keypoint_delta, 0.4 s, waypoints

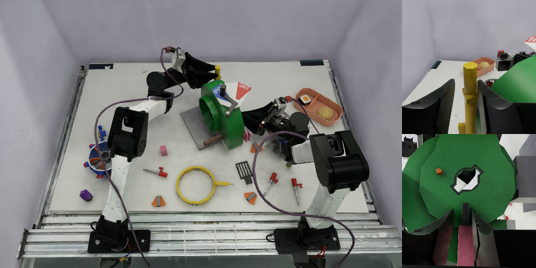R 125 803 542, -80 -1 61, -1 100 0, 25. L 25 727 682, 93 -34 12, 13 1 -99, 31. Camera 971, -2 86 51, 100 2 0

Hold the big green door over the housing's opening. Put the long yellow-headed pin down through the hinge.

R502500492502499505503508504 L483482494499502488501501498
